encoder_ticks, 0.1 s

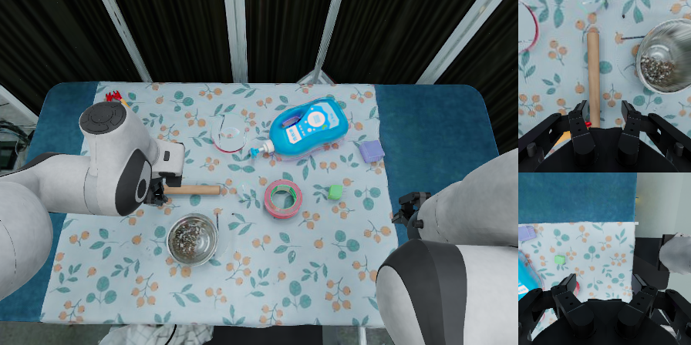R joints -1 -40 0 -154 -1 113 45, 329 -256 304, -1 -2 -100, -100 1 1, 85. L joints -1 9 -1 -139 0 148 42, 491 229 105, 0 0 -100, -100 -2 0, 54. Camera 241 -16 844, 37 1 -93, 4 -100 0
2037,1588,2053,298,2039,3334,2559,85,2038,2151,2034,463,2045,3736,2525,54

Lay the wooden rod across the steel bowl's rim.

2037,1588,2053,298,2039,3334,2559,85,2031,2218,2036,515,2055,3753,2509,54
